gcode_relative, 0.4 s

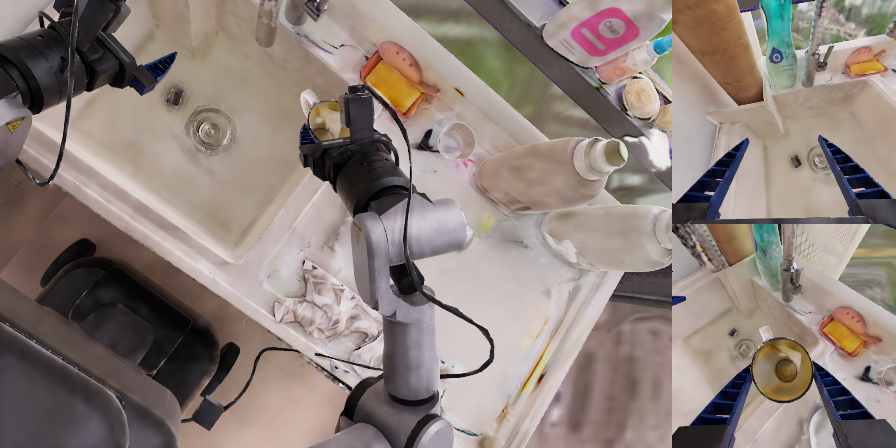R 500 -87 138, 44 49 -75, 74 -67 -1, 75. L 441 230 110, 82 -9 -56, -14 -99 -4, 102. Camera 245 -72 848, 18 -16 -97, 58 -78 24

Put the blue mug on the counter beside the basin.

T1 G91 G1 X25.5 Y-38.8 Z-1.0 A0.0 B-0.2 C-0.6 S58.0
